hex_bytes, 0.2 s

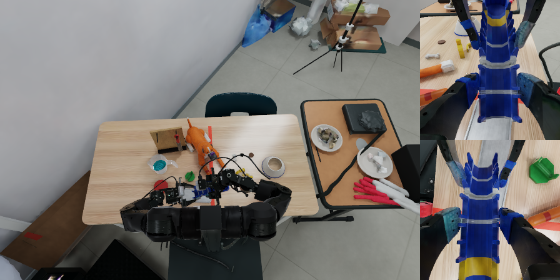R -34 1133 314, -49 87 -3, -15 -5 99, 38. L -69 1154 310, 98 13 15, 15 7 -99, 38. Camera 1276, -1 89 46, 100 1 0

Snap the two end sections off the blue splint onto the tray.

7F98038007FC7F87FEFFF7CF80479F7FD82D801FFF
